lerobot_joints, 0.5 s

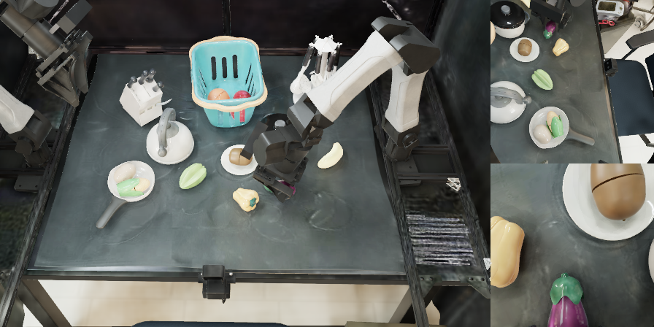R joints 19 100 61 -39 14 46, -116 -168 23, 15 28 -95, 91 -41 2, 63. L joints -10 59 88 -76 5 -16, -78 271 310, -26 -64 -73, -96 10 25, 52. Camera -828 -54 1036, 62 -1 -79, -2 -100 0
{"right_j1.pos": 18.7, "right_j2.pos": 99.6, "right_j3.pos": 60.7, "right_j4.pos": -39.2, "right_j5.pos": 14.2, "right_j6.pos": 46.3, "right_grip.pos": 85, "left_j1.pos": -10.4, "left_j2.pos": 58.6, "left_j3.pos": 88.1, "left_j4.pos": -76.2, "left_j5.pos": 5.4, "left_j6.pos": -16.0, "left_grip.pos": 70}

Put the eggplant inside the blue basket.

{"right_j1.pos": 18.5, "right_j2.pos": 99.8, "right_j3.pos": 60.5, "right_j4.pos": -37.9, "right_j5.pos": 14.2, "right_j6.pos": 45.7, "right_grip.pos": 85, "left_j1.pos": -10.4, "left_j2.pos": 58.6, "left_j3.pos": 88.1, "left_j4.pos": -76.2, "left_j5.pos": 5.4, "left_j6.pos": -16.0, "left_grip.pos": 70}
